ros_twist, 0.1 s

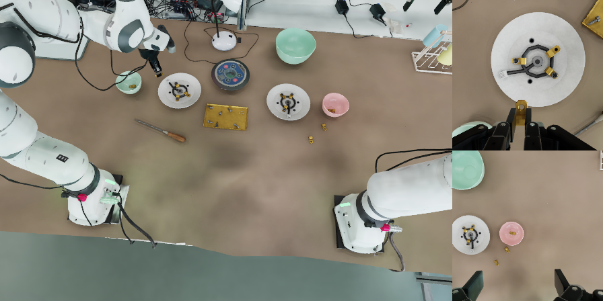R 521 -539 510, -2 0 -100, -3 -100 0, 88. L 483 338 172, 2 -3 -100, -83 -55 0, 15. Camera -230 -12 1044, 40 3 -92, 9 -100 1

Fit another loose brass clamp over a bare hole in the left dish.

right_twist: {linear: {x: 0.000, y: 0.000, z: 0.000}, angular: {x: 0.00, y: 0.00, z: 0.00}}
right_gripper: {position: 0.088}
left_twist: {linear: {x: 0.044, y: -0.118, z: -0.069}, angular: {x: 0.01, y: 0.00, z: 0.26}}
left_gripper: {position: 0.000}
